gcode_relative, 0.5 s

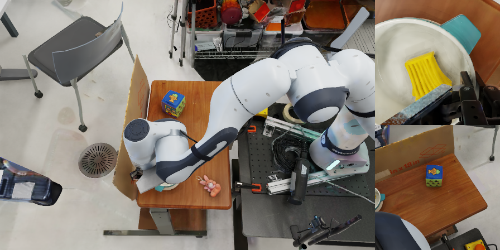R 676 174 63, 1 -1 -100, 84 54 0, 7. Camera 501 565 1081, 5 -52 -85, -100 -9 -1

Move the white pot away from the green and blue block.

G91 G1 X3.9 Y-0.8 Z-4.6 A0.0 B0.0 C0.0 S0.0
